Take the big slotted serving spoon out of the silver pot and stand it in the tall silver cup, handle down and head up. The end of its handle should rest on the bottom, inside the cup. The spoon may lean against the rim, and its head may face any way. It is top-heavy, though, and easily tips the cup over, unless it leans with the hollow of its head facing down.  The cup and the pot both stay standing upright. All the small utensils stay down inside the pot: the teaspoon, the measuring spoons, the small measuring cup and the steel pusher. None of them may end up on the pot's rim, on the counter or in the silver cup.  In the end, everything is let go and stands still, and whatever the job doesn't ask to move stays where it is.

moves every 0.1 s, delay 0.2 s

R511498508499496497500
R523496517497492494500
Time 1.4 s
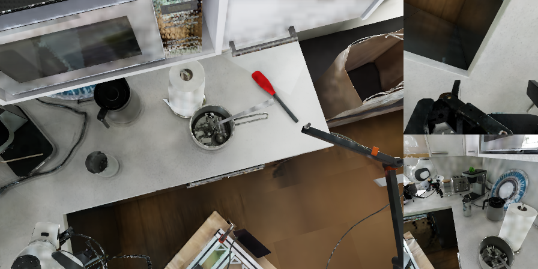C578 R375785217477597507423486437088e491690156

R534494525496489492495
R539491531496488491495
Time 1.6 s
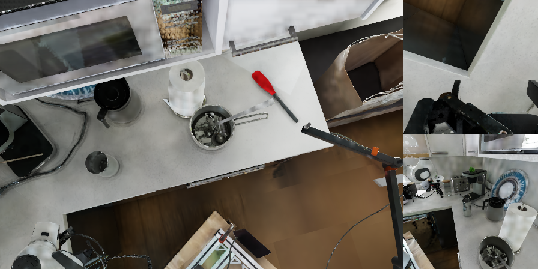C578 R377786218479598505424487436088e491690157

R541489532496487491495
R531490524497490493500
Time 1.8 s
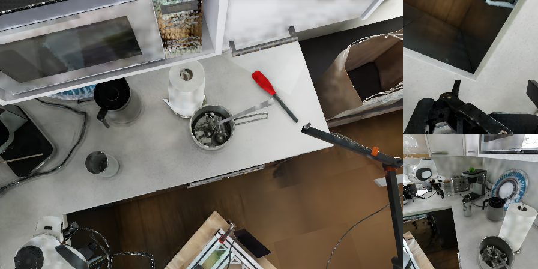C578 R381786221481598503427488433085e491690157

R531491523498490492493
R533493524498489491494
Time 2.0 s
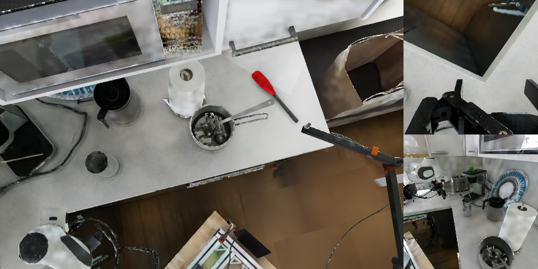C578 R387785225485599500430489430083e492690158

R538493528498488490494
R530494525498491492500
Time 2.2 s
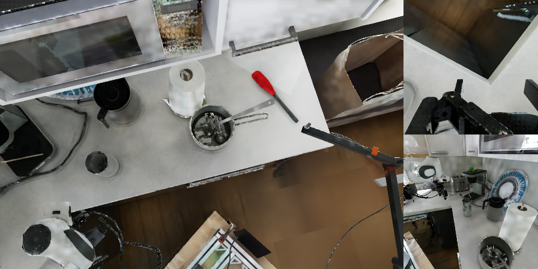C578 R391784228488599498433490427079e492690158

R531495527498491493493
R533496527498490492493
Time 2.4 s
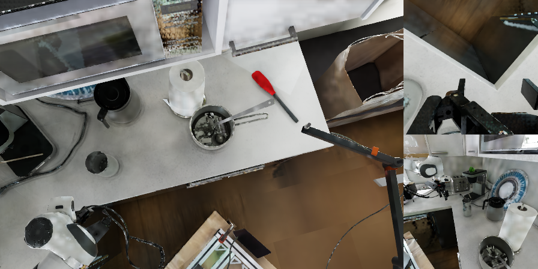C578 R397783232492600497436493424077e492690159

R538495530498489491494
R530495525498491492500
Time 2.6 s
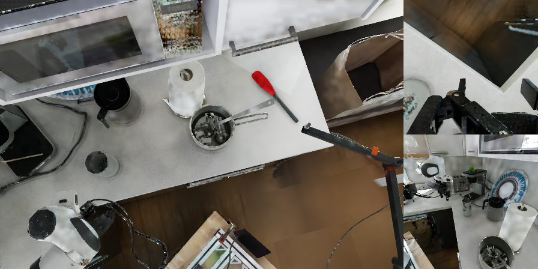C578 R401783235495600496439494421072e492690160

R531495526498491492492
R533495527498490492492
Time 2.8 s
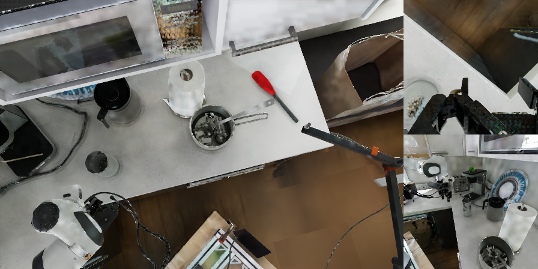C578 R406783239499600495442495419069e491690161

R538496531499489491494
R531496525499491493500
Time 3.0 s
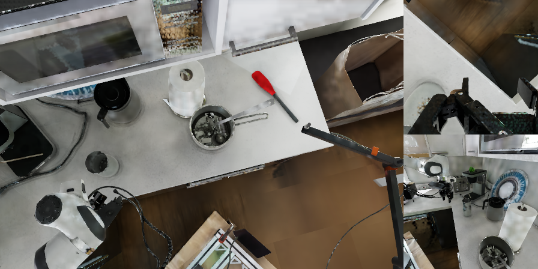C578 R410782242502600494445496416065e491690162

R532496526499492493493
R534495527499491492493
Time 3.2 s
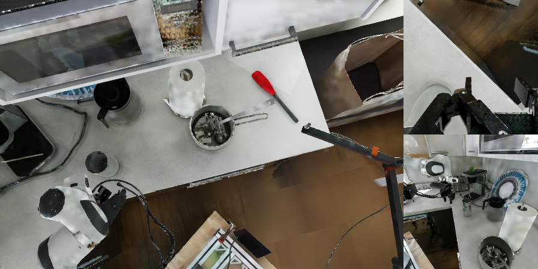C578 R417782247507600494450498414062e490690163

R539495530499490491493
R531495525498492493500
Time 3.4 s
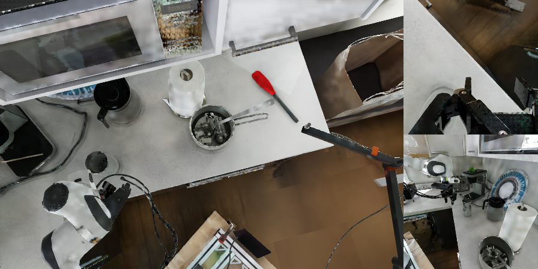C578 R421783250510599494453500412054e490690164

R532496526498492493493
R535496527499491492493
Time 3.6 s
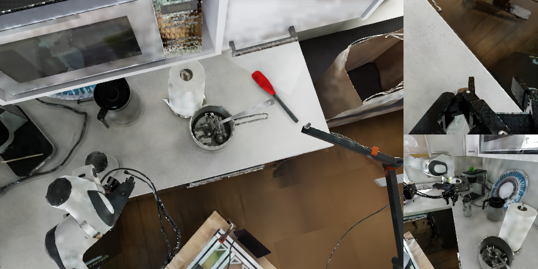C578 R425782253513599495456501410054e490690165

R539496531499490491493
R532496524499492492500
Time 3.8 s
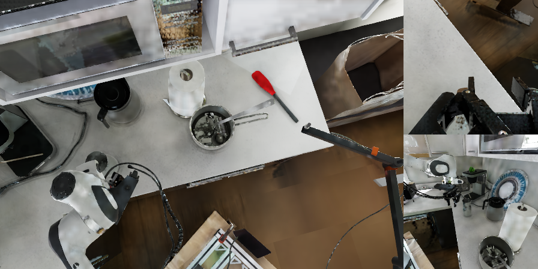C578 R429782256516599495459502409051e489690166

R532496525499492493494
R534496527499491492494
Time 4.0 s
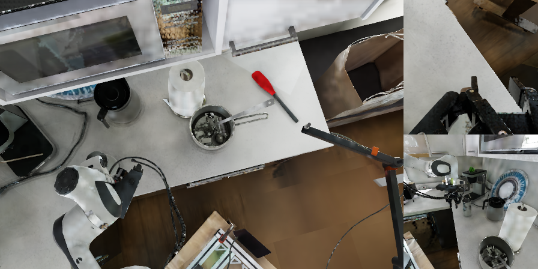C578 R436783261520598496464504407047e489690168

R539496530500490491493
R532496525499492493500
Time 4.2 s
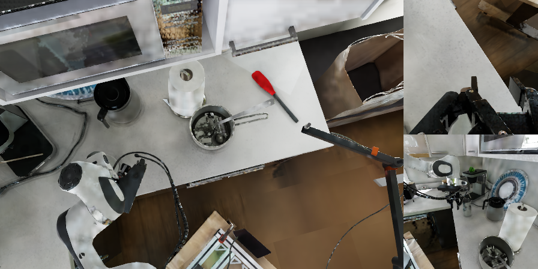C578 R439783264522597496466504406044e488690168

R533497525499492493495
R535497527500492492495
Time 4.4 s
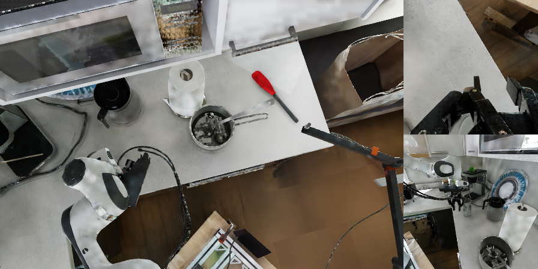C578 R444783267526596498471506405041e488691169

R539497531500491491500
R531497526500492493500
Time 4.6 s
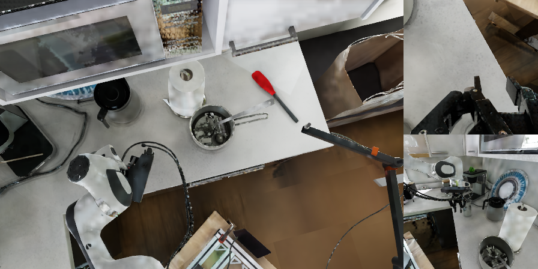C578 R448783270529596499474507404038e488691170

R531498528501492494500
R533498530501491493500
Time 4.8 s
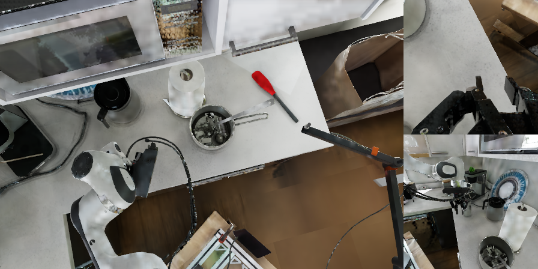C578 R455783275534594500479508403036e487691172

R537499534502490493500
R529499529502491495500
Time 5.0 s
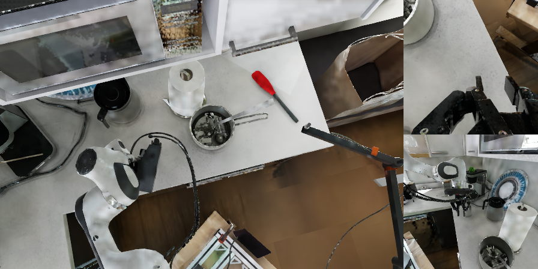C578 R460783278537593501483508402036e487691173

R530500531502491494500
R532500532503490494500
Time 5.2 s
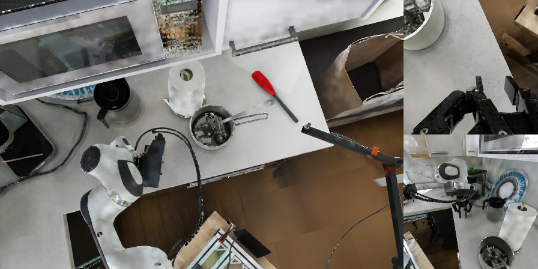C578 R465783281540592503487509401036e487691174

R536500536503489493500
R529500529503491495500
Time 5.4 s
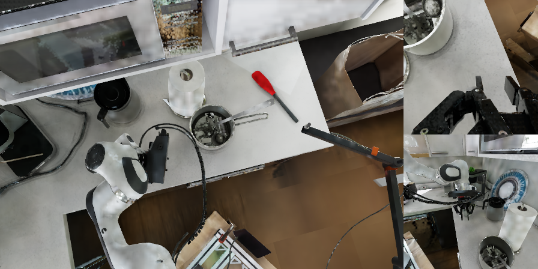C578 R469784285543590506491510401036e487691175

R531501529503491494500
R532502531503490493500
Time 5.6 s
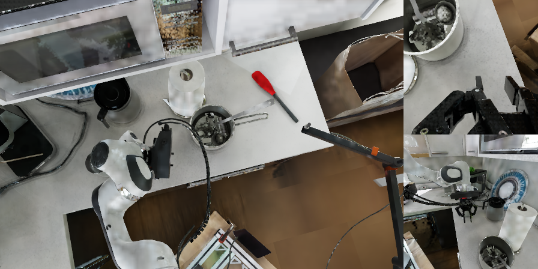C578 R473784288545589508495511401036e487692176

R537503533504488493500
R529503526503490495500
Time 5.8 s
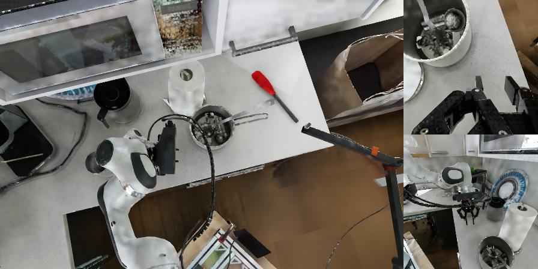C578 R477784292547588511499513401036e487692177

R531504526503490494500
R533504527504489493500
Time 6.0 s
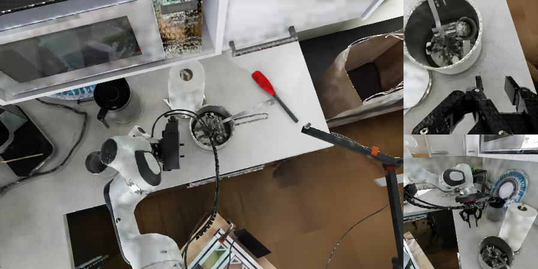C578 R482784296550586514504514401036e486692178

R537505530504487492500
R529505523503490494500
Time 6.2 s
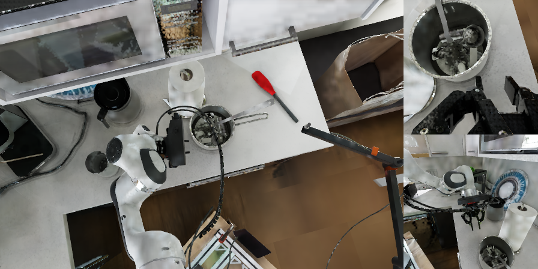C578 R487785300552584518508515402036e486692179

R529506523503489494500
R527505523504488494500
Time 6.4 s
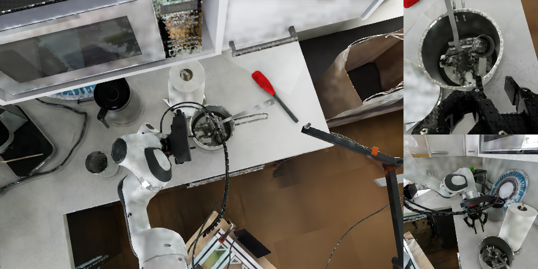C578 R493786305555581523515517403036e487693180

R527505523504488494500
R525505520504490495500
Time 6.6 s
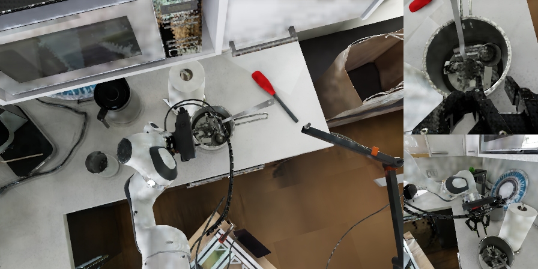C578 R497786308556578527521518404036e487693181

R521504516503491496500
R516503513503492497500
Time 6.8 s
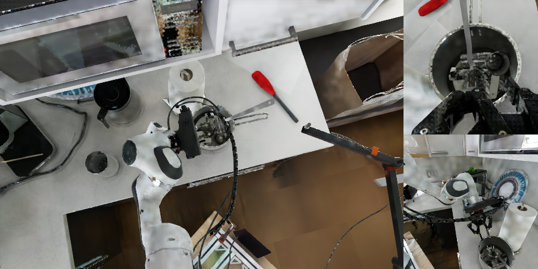C578 R500787310557576530524519405036e487693182

R513502511502493497500
R511502509502493498500
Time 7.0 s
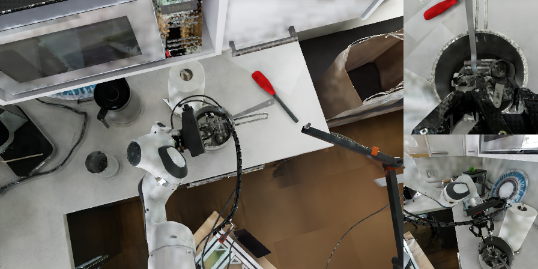C578 R504788313558574534529520406036e487693183

R510502509502494498500
R510502508502494498500
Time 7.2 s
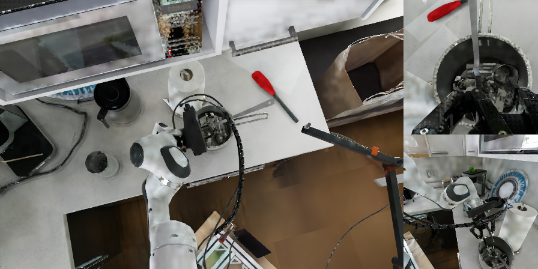C578 R505788314558573535531520407036e487693183

R510502508502495498500
R510502508503495499500
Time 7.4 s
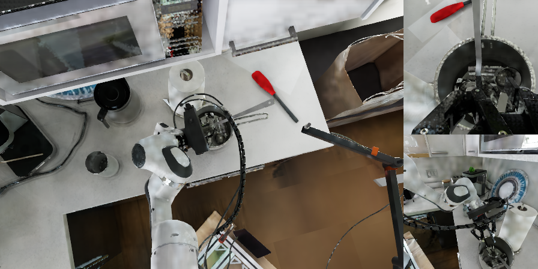C578 R507788315558572537534520408036e487693184

R507501506502496500500
R505501504502497500500
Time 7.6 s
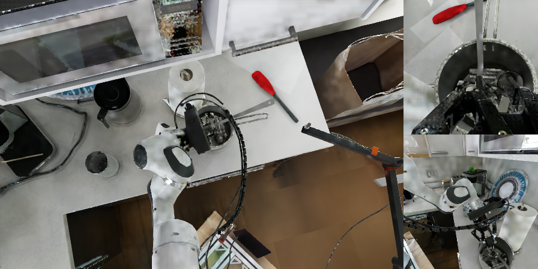C578 R507788316559571538535520409036e487694184

R503500502
R502500502
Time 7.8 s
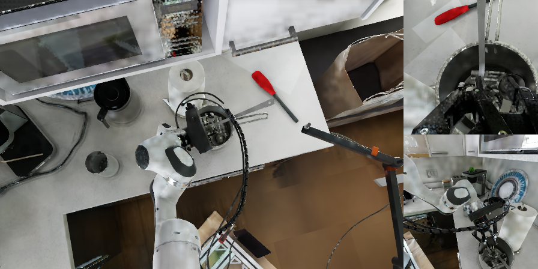C578 R509789317558571540537521409036e488694184

R502501501
R502501501
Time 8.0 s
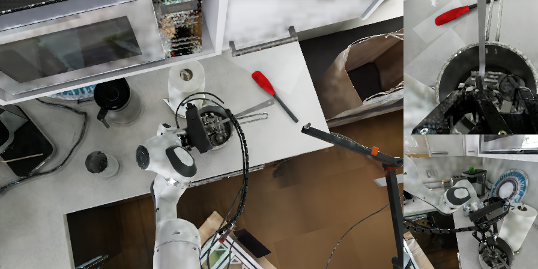C578 R509788317559571540537520409036e488694184

R502500501
hold
